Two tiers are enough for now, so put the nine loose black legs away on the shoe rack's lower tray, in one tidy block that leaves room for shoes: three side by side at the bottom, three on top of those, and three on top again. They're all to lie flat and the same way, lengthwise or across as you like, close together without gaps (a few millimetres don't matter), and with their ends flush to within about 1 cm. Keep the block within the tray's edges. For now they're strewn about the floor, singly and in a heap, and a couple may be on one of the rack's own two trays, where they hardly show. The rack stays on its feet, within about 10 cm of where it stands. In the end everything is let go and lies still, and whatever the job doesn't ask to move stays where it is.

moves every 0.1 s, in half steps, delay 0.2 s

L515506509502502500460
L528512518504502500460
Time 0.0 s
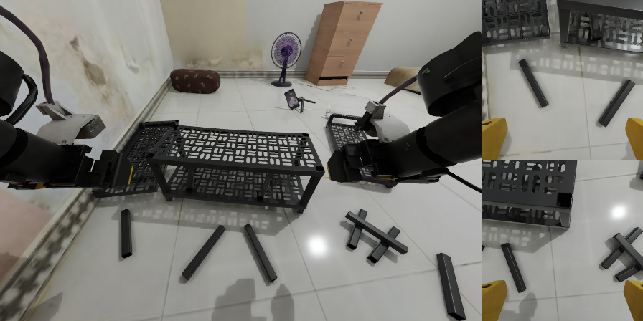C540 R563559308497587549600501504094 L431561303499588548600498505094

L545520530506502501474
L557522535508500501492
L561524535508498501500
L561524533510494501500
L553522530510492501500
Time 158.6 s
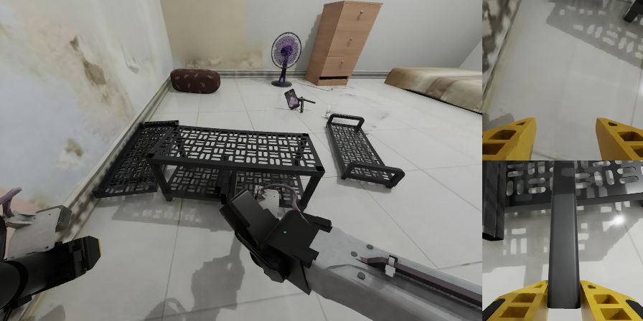C540 R514606308507576564599503486022 L415596280477582552591500541047

R453474540511492493490
R455476540512492495490
R463480533512494497490
R468484529510494497490
R472486524510496495490
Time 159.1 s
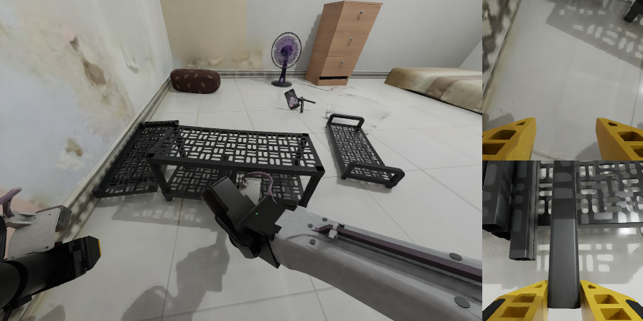C540 R505605315505573568600502491022 L415596280477582552591500541047

R476486522508496495490
R481484518508498497490
R483484517508498499490
R483486517508500499490
R484490519506500500490
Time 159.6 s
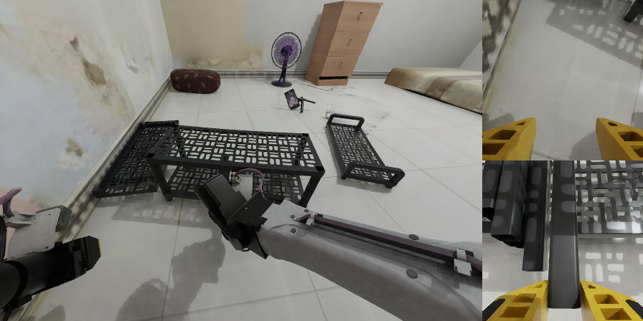C540 R502606318504572569600500493022 L415596280477582552591500541047

R486490519506500498490
R487486515506500500490
R491484513506500500490
R493482511506502500490
R493484511506502500490
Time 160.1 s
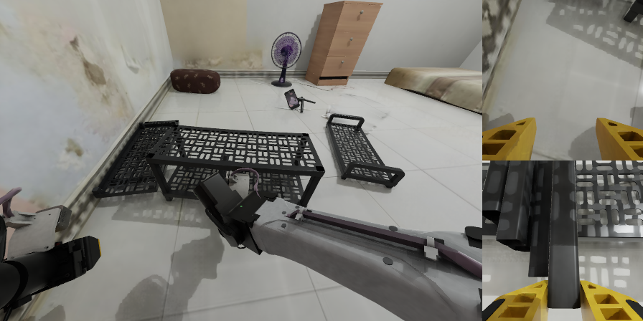C540 R501607320504572569600500494022 L415596280477582552591500541047

R495484508506502500490
R497484508506502500490
R497484508506502500490
R497484508506502500490
R497484508506502500490
R497484508506502500490
R497486506
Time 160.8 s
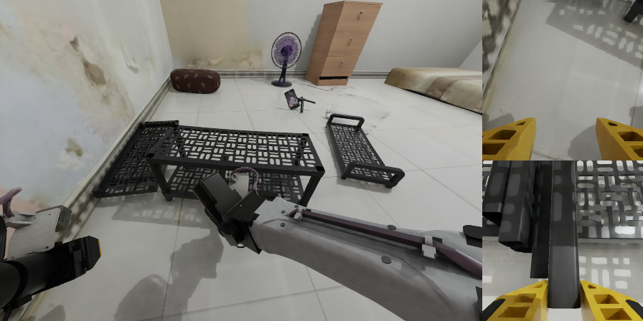C540 R500606320504572569600500494022 L415596280477582552591500541047

R496492504
hold
hold
hold
hold
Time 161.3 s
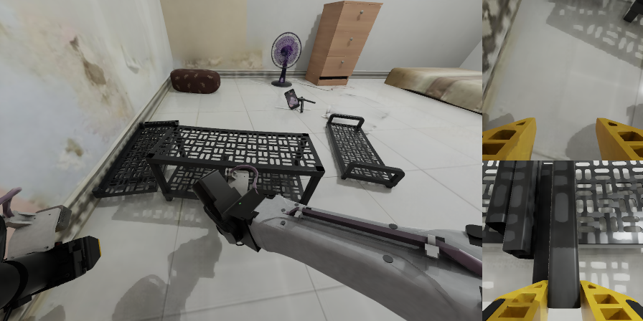C540 R500605321505570571600500493022 L415596280477582552591500541047

hold
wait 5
R494504502
R486510505
R481514510
R483516509
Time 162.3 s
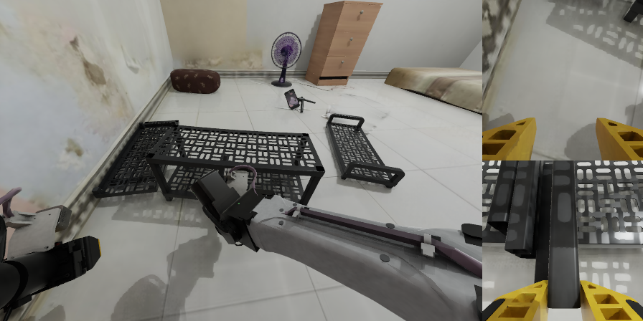C540 R499605322505570571600500493022 L415596280477582552591500541047

R489510507
R493506507
R491506507502502502490
R491506509
R493510507
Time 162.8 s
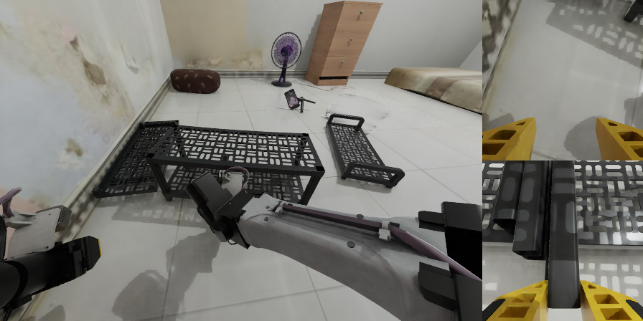C540 R496608323505570571600499494022 L415596280477582552591500541047

R493510507
R495508506
R496508504
R498504504
hold
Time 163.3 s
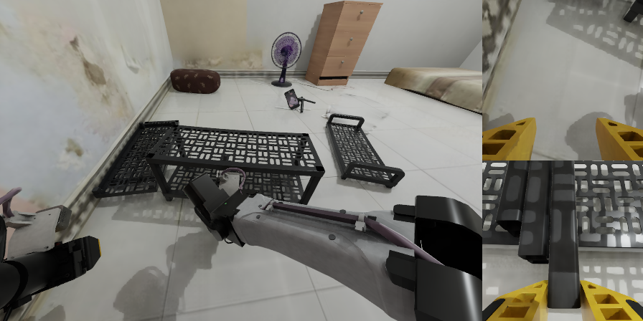C540 R494610324505570571600499494022 L415596280477582552591500541047

hold
hold
R502502500502502502540
R502502500502502502540
R504504498500502500540
R506506496498500500535
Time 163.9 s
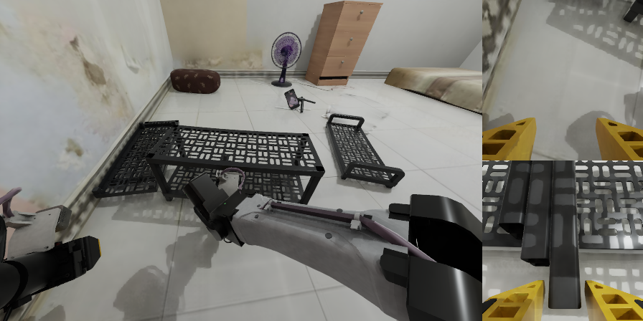C540 R494609325504569572600500494059 L415596280477582552591500541047

R504506496498500500528
R506506496498500500512
R504506496
R506506496
R506506496
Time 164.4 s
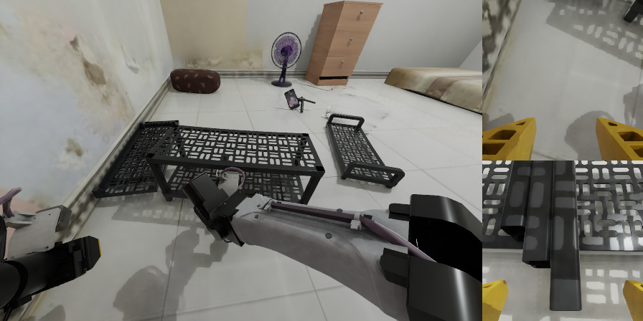C540 R493609325504569572600500494093 L415596280477582552591500541047

R502502480
R501496464
R499486438
R504476421
R503464415506504505500
R507466413512506505500
R508496451526508502500
R511522491536508501500
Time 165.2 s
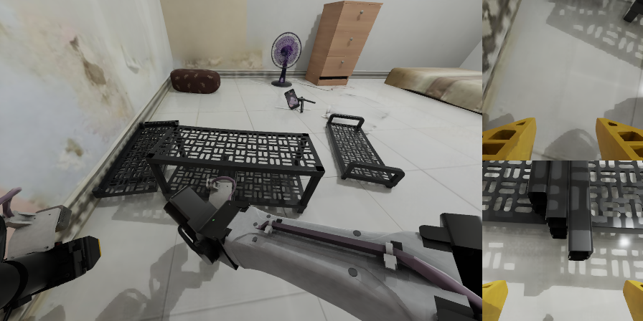C540 R489605311502568573600499498093 L415596280477582552591500541047

R519536514542508495500
R525546512539508485500
R526554504536506475500
R528552500534506473500
R530546496530508471500
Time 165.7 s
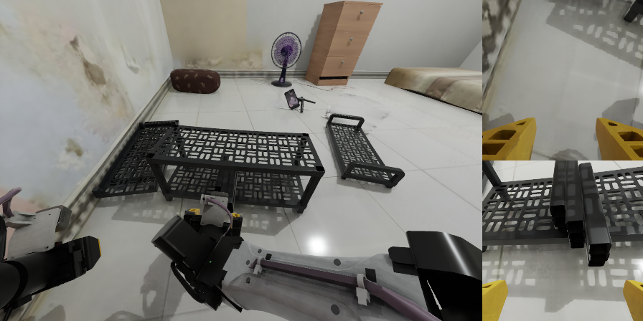C540 R484607313499544590599512495093 L415596280477582552591500541047

R529544492528508470500
R527538488524508470500
R529538484520508470500
R529532492514508471500
R530530500510506473500
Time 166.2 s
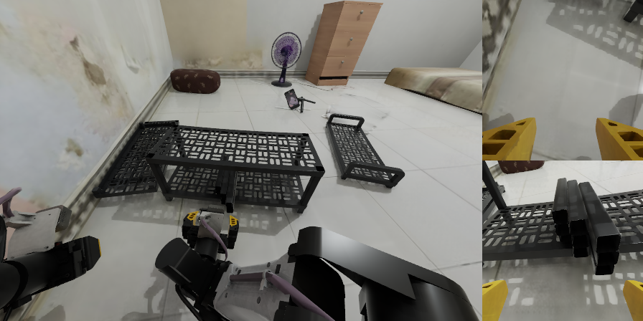C540 R483611314504521598599512493093 L415596280477582552591500541047

R531526507506504475500
R531526511500502474500
R529524514498502476500
R527520514496502480500
R527520516497502482500
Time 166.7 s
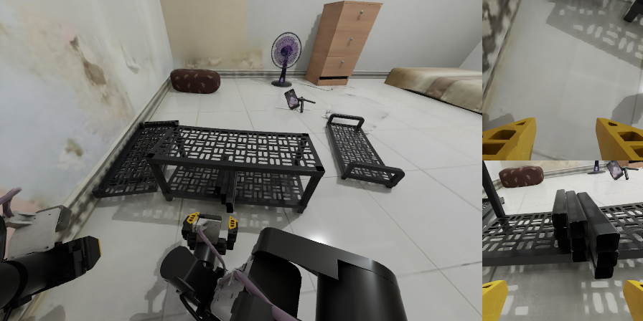C540 R483612315507513599599508492093 L415596280477582552591500541047

R524520518497500486500
R522518518497500488500
R517520513497498486500
R513518507495496488500
R510518505495496488500
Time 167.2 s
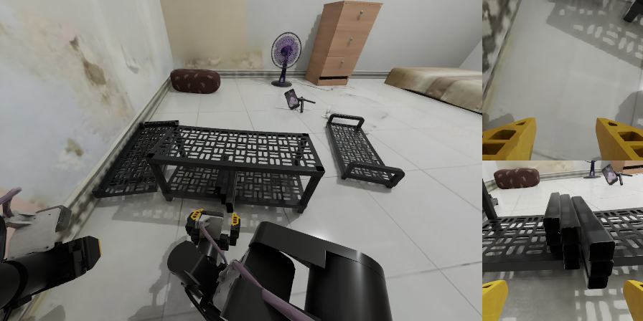C540 R485613318510511599599506490093 L415596280477582552591500541047

R512516503495496490500
R512516503495496490500
R512516503495496492500
R512518503495496492500
R512518503495496492500
